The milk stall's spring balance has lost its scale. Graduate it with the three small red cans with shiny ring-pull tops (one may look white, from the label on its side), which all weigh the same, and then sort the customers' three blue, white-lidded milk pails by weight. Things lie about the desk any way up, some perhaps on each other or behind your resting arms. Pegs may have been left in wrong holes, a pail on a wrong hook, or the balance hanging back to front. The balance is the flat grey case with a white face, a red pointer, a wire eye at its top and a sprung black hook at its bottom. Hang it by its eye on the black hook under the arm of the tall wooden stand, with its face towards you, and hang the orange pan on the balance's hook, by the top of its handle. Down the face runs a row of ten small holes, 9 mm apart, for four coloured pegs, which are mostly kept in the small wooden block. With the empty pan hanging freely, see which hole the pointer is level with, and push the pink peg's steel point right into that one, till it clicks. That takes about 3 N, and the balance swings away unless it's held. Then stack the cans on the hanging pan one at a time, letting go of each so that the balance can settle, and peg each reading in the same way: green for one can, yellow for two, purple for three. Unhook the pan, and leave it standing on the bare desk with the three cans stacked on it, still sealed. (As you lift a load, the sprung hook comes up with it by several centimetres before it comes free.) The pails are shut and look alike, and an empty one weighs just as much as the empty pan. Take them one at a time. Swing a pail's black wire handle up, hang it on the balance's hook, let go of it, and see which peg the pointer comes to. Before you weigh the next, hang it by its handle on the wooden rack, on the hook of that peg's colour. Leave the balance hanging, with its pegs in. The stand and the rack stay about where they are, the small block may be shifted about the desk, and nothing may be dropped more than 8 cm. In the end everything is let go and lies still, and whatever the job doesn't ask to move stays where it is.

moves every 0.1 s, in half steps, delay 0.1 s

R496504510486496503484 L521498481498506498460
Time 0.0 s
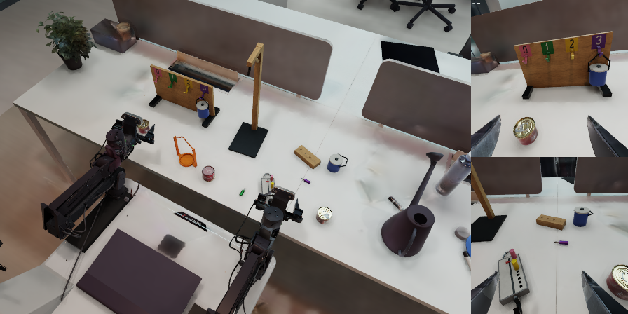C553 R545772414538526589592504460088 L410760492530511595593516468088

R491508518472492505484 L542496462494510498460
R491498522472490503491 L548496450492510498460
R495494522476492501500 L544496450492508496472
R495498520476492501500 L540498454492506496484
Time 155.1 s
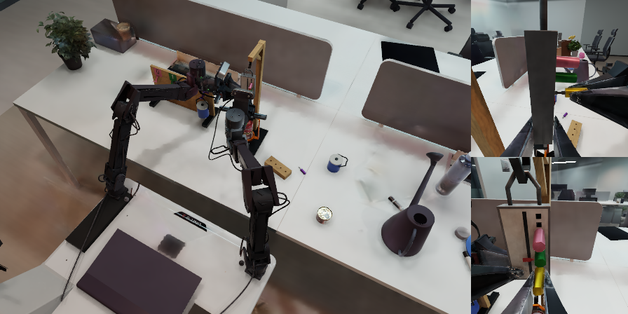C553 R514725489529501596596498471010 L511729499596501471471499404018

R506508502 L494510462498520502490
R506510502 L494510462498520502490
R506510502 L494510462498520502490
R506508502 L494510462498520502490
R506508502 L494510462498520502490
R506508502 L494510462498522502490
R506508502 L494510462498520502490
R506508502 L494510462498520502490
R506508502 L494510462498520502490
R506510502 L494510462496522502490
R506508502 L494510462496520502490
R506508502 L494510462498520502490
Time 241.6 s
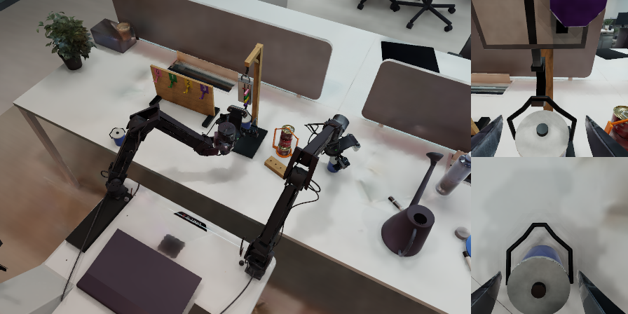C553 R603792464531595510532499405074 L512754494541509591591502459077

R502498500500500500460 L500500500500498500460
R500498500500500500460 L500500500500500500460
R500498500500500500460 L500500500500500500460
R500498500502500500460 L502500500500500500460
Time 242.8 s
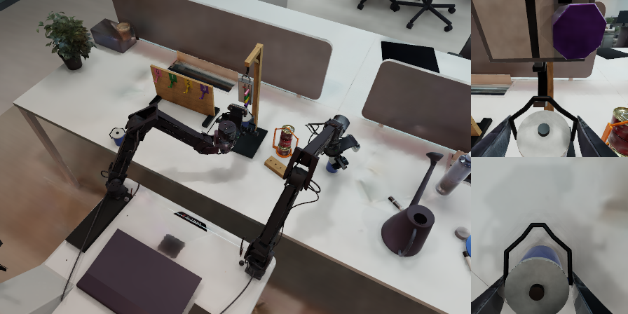C553 R601790461529595509533499406065 L512751494541510591591503459065

R452470456502492494490 L498466498
R473482479504494494490 L498476500
R481488487504494494490 L498486500
R481496485504494494490 L500490500
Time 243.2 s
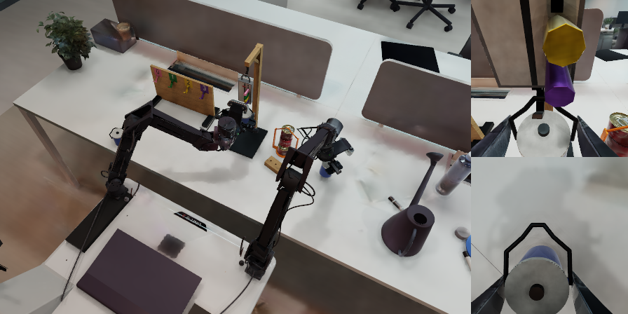C553 R592786453528595510537499407065 L512747494541510591591503459065

R477496479502494496490 L500490500
R484494489504496494490 L498490500
R496498500504498494490 L498492500
R504504508504498494490 L500492500
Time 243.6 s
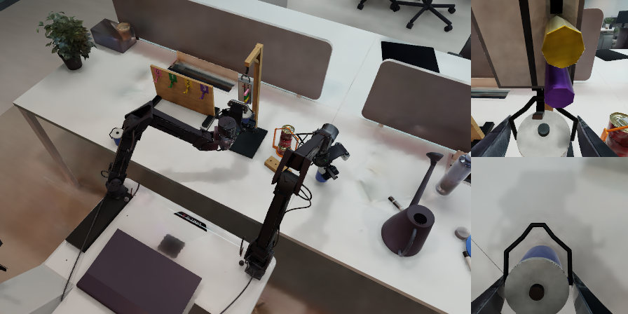C553 R588788448528595511540499408065 L512746494541510591591503459065

R506506508504500494490 L500494500
R506506506 L500494500
R504502506 L500496500
R506502506
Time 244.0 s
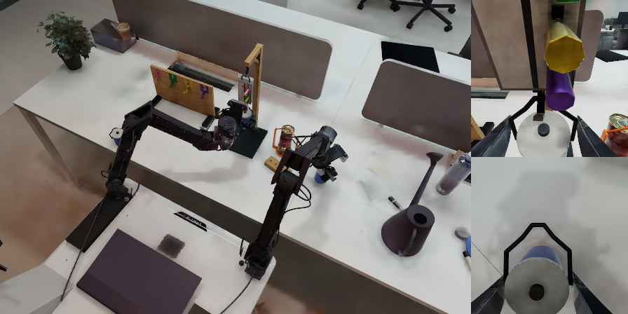C553 R588790449528595512540500408065 L512746494541509591591502459065

R506504506
R506506506
R504504504
R504500504
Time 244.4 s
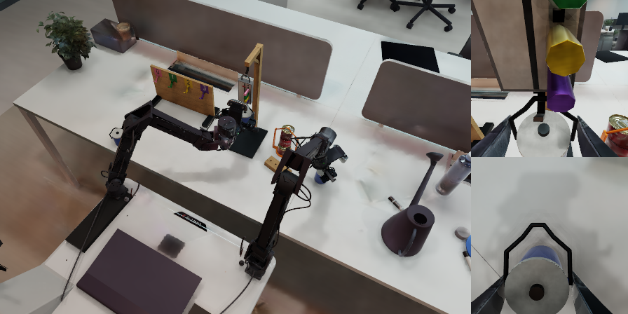C553 R588791449529595513540500408065 L512746494541509591591502459065

R504498504
R506496504
R506496506
R506496506
R506496504
R506496502
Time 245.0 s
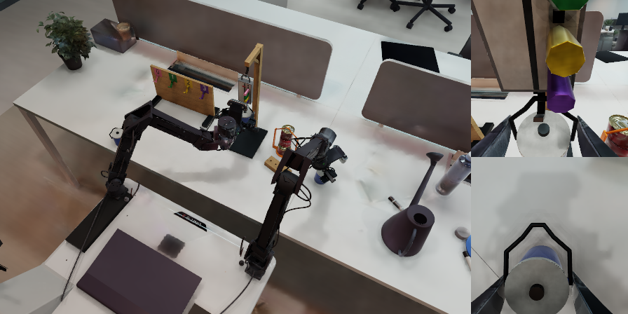C553 R588792449529595513540500408065 L512746494541509591591502459065

R504496502
hold
hold
hold
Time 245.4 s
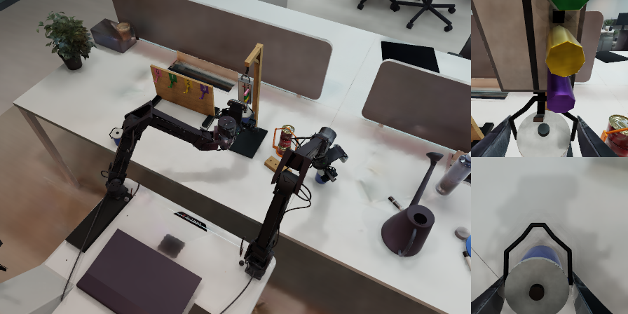C553 R588791449530594513540500408065 L512746494541509591591502459065

hold
R500500500498500500518 L492502490
R500500500500500500518 L483504477
R498502498500500502514 L476506459
R494506494 L472508447
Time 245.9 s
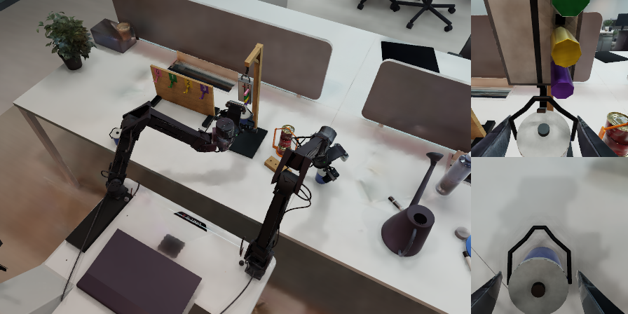C553 R589791450532594514540500408080 L510745491541509591591502459065

R492506496 L453514472
R492504496 L436518501
R496502498 L441516517
R498502498 L447514526
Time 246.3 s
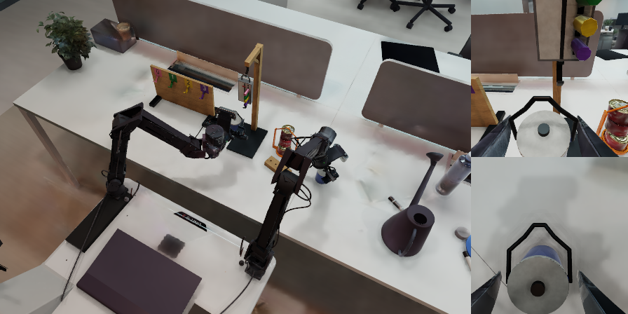C553 R589791450530594513540500408081 L500747486540509591591502460065

L447518532
L442520540498504502490
L463514528
L463514524
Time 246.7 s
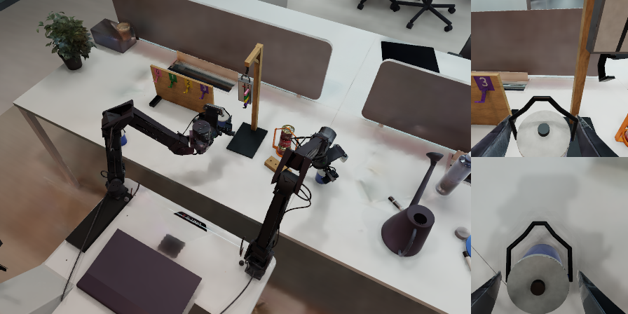C553 R588791450530595513540500408081 L488749494539509592592501460065

L453522528
L440522541
L461514528
L465514525
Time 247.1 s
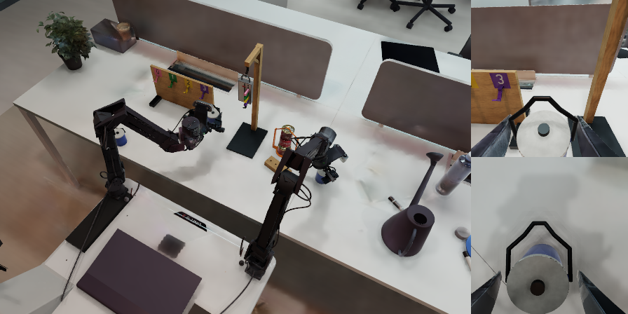C553 R588791449530595513540500408081 L479752499540510591592501460065

L455520528
L440522539
L461516526
L465514525
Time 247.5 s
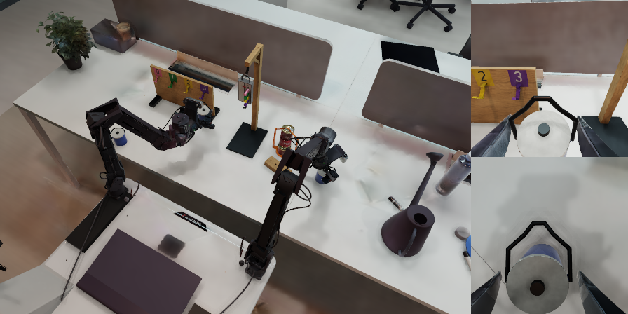C553 R588791449530595513540500408081 L470754505540510591592500460065

L455518530498506502490
L440522539
L463516522
L465518521
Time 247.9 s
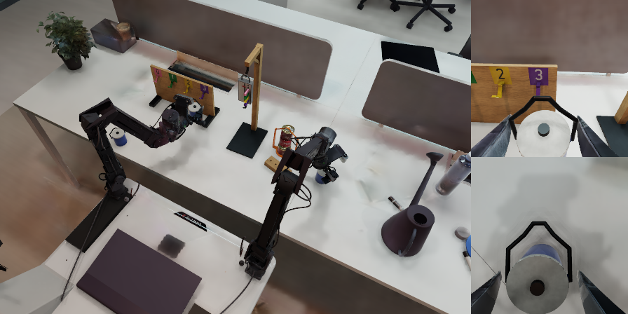C553 R588791449530595513540500408081 L459757512540511591592500460065

L455518530
L438522539
L463514522
L467514521500506502490
